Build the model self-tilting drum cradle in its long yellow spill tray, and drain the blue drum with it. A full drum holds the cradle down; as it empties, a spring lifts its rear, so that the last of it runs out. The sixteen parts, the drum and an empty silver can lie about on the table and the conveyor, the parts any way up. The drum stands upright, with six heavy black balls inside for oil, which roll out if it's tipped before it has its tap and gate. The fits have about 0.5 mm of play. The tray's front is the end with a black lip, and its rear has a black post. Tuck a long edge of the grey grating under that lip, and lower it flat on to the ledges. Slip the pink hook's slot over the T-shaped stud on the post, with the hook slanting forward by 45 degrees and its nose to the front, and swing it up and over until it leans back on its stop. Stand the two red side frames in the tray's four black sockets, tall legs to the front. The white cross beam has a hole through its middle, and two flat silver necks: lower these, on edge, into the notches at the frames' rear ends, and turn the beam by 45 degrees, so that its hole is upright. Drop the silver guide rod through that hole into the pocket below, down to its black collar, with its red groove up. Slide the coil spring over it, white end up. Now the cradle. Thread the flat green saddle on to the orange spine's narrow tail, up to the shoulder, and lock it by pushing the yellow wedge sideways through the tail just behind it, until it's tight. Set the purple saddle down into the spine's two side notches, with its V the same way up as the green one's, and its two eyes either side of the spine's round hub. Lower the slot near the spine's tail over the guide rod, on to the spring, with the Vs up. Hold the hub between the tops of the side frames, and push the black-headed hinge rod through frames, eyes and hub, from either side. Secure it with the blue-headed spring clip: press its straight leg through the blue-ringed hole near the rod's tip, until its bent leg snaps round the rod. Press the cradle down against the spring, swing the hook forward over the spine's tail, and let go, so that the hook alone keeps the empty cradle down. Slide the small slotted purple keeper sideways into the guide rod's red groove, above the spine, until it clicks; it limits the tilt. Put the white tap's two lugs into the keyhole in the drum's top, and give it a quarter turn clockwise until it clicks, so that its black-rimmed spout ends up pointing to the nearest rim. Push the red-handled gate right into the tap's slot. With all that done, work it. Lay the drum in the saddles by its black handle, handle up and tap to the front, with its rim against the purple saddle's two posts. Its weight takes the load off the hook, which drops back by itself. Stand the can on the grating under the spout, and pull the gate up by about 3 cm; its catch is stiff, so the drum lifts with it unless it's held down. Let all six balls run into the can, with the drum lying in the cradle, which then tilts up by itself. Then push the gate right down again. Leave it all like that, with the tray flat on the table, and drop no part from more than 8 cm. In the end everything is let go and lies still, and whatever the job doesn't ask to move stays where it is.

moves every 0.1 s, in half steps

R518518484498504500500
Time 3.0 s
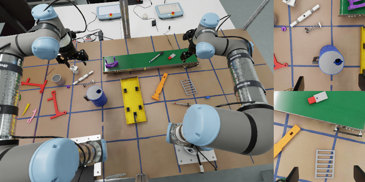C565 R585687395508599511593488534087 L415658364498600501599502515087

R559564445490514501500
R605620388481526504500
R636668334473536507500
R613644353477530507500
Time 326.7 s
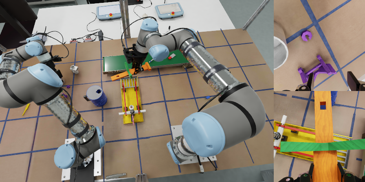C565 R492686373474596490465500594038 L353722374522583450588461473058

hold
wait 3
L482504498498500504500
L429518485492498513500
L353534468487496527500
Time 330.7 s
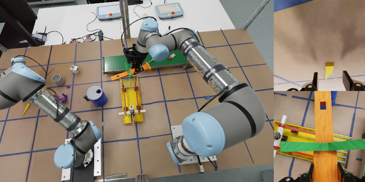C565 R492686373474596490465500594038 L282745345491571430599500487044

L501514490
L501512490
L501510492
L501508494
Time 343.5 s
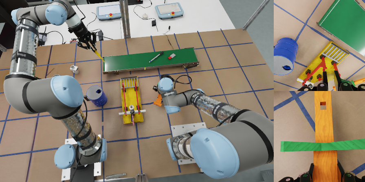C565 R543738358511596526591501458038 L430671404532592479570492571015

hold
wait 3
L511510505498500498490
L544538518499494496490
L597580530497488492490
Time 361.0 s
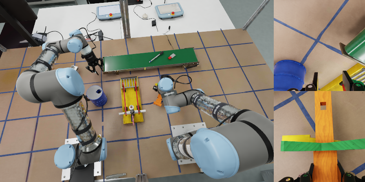C565 R543738358511596526591500458038 L422726395530587461577502564043

L280518452491540505500
L256514435486544502500
L244508422482548498500
L297504434484538496500
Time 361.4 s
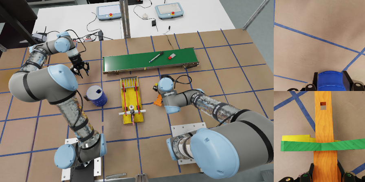C565 R543738358511596526591500458038 L393728388521585451587506548043

L280498420483542494500
L278494408479544489500
L269488397477546487500
L270484389476546483500
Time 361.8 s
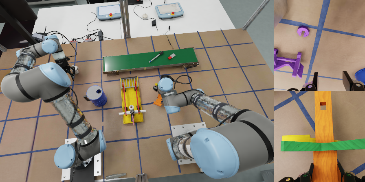C565 R543738358511596526591500458038 L369727379515581443594506534043

L290482391476544483500
L319480401476538483500
L355482417480530483500
L395486439485522488500
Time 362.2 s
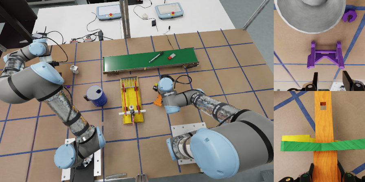C565 R543738358511596526591500458038 L345725367509574433599502516043

L433492459491514491500
L463496477495508495500
L481498488
L491500493
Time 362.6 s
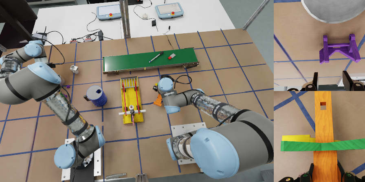C565 R543738358511596526591500458038 L337724362508571430599499510043

L497500496
hold
hold
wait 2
L503512494500500500494
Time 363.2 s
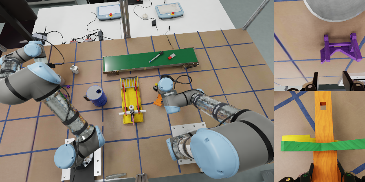C565 R543738358511596526591500458038 L336724362508571430599499510043

L503524490500500500494
L502532486500500500494
L502536484
L502536484
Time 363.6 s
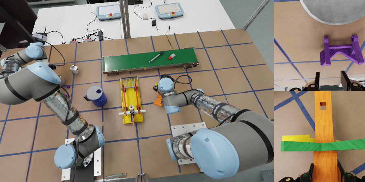C565 R543738358511596526591500458038 L337727360508571430599499510037

L502534484
L502532486
L502528486
L501526488
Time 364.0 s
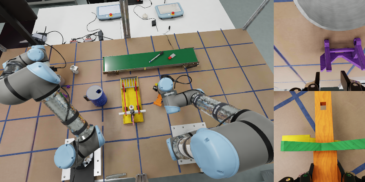C565 R543738358511596526591500458038 L337731358508571430599499510037

L501524488
L501520490
L501518492
L501516492
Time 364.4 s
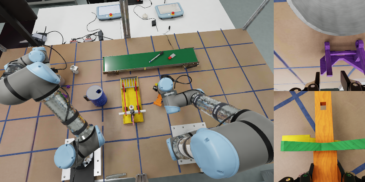C565 R543738358511596526591500458038 L337733357508571430599499510037

L501514492
L501512492
L501512492
L501510494
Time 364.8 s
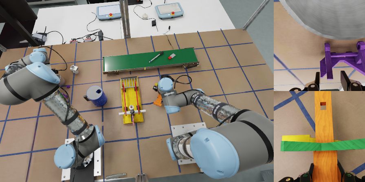C565 R543738358511596526591500458038 L337735356508571430599499510037

L501508494
L500506496
L500506496
L500504496
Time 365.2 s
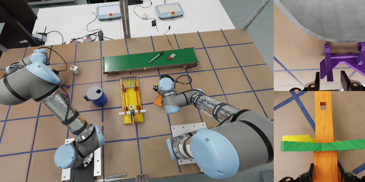C565 R543738358511596526591500458038 L337736355508571430599499510037

L500504496
L499504496
L498504498
L498504498
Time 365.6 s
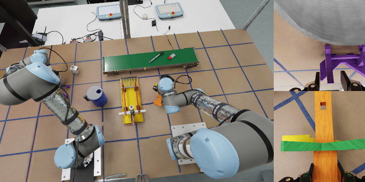C565 R543738358511596525591500458038 L337737355508571430599499510037

L500504498
L500504496
L500504496
L500504496
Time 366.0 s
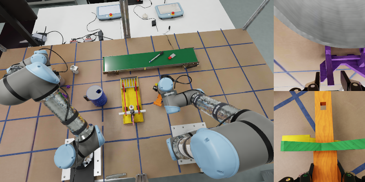C565 R543738358511596525591500458038 L337738354508571430599499510037

hold
hold
hold
hold
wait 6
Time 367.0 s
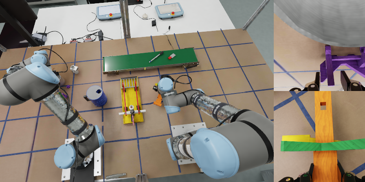C565 R543738358511596525591500458038 L337738354508571430599499510037

hold
L500500500500500500462
L500500500500500500462
L500500500500500500462
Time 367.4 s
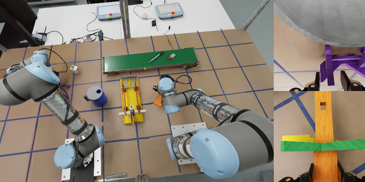C565 R543738358511596525591500458038 L337738354508571430599499510032

hold
L500500500500500500474
L500500500500500500489
L500500500500500500489
L500500500500500500489
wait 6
L500488500
L500476500
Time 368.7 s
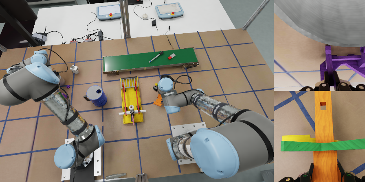C565 R543738358511596526591500458038 L338738354508571430599499510011

L500466500
L500456502
L500452502
L500458502
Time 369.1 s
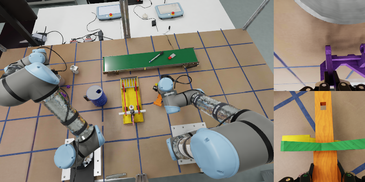C565 R543738358511596526591500458038 L338733354508571430599499510011

L500468502
L500480502
L500488502
L500494502
